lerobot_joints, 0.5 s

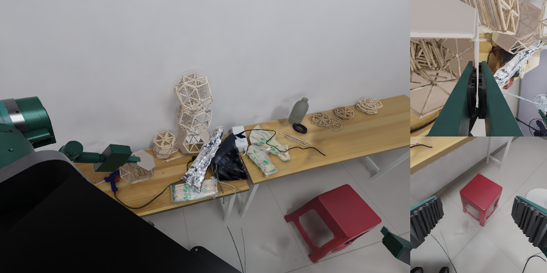R joints -104 79 117 -98 26 45 -12, 540 -468 195, 72 0 -69, -1 -100 -1, 80. L joints 108 82 -125 -89 -58 52 -12, 321 585 180, 65 -31 -70, 50 -52 69, 3. Torso joints 91. Base. Head 30 50. Camera 47 40 969, 55 33 -77, 51 -86 -1
{"right_j1.pos": -104.1, "right_j2.pos": 79.3, "right_j3.pos": 116.7, "right_j4.pos": -98.1, "right_j5.pos": 25.8, "right_j6.pos": 44.8, "right_j7.pos": -12.2, "right_grip.pos": 100, "left_j1.pos": 107.6, "left_j2.pos": 82.2, "left_j3.pos": -124.6, "left_j4.pos": -89.2, "left_j5.pos": -58.2, "left_j6.pos": 51.6, "left_j7.pos": -11.9, "left_grip.pos": 4, "t1.pos": 91.0, "forward.pos": 0.0, "left.pos": 0.0, "turn_left.pos": 0.0, "pan.pos": 29.9, "tilt.pos": 49.9}

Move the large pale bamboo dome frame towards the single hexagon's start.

{"right_j1.pos": -104.1, "right_j2.pos": 79.3, "right_j3.pos": 116.7, "right_j4.pos": -98.1, "right_j5.pos": 25.8, "right_j6.pos": 44.8, "right_j7.pos": -12.2, "right_grip.pos": 100, "left_j1.pos": 106.6, "left_j2.pos": 82.3, "left_j3.pos": -124.7, "left_j4.pos": -86.4, "left_j5.pos": -59.1, "left_j6.pos": 50.7, "left_j7.pos": -9.5, "left_grip.pos": 0, "t1.pos": 91.0, "forward.pos": 0.0, "left.pos": 0.0, "turn_left.pos": 0.0, "pan.pos": 29.8, "tilt.pos": 49.8}
